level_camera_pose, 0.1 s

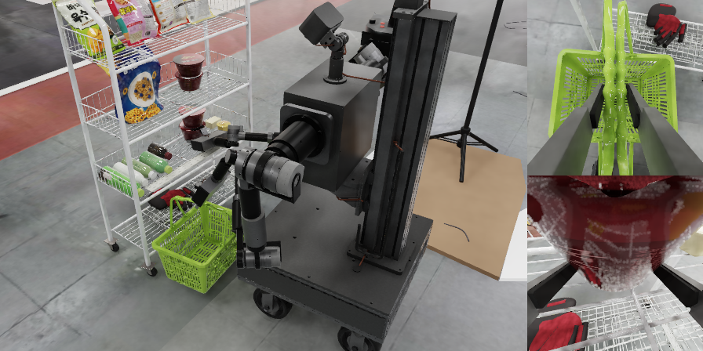R -312 1117 1941, -63 31 71, 75 0 66, 82. L -241 1112 1435, -44 87 23, 45 -1 89, 22. Base. Camera 1505, 0 56 83, 100 0 0
R422779735437531571575500566082 L440778609456587523545499589022 B500500500

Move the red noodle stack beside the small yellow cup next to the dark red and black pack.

R422779736437530572575500566082 L440778609456587523545499589016
